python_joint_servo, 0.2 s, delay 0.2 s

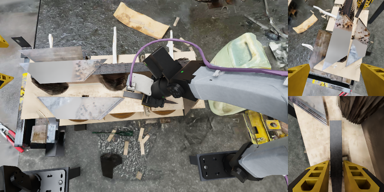R joints 39 99 51 -21 -15 -32, 247 -55 13, 10 42 -90, 96 -27 -2, 21. L joints 20 97 84 -78 39 98, 319 312 178, 19 -61 -77, -97 -23 -7, 92. Camera 64 -12 575, 31 -6 -95, -9 -100 4
right.servo_j([0.683, 1.733, 0.886, -0.363, -0.261, -0.561])
right.gripper.move(0.021)
left.servo_j([0.341, 1.699, 1.470, -1.364, 0.689, 1.716])
left.gripper.move(0.092)

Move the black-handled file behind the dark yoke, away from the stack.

right.servo_j([0.685, 1.626, 0.991, -0.588, -0.268, -0.577])
right.gripper.move(0.000)
left.gripper.move(0.093)
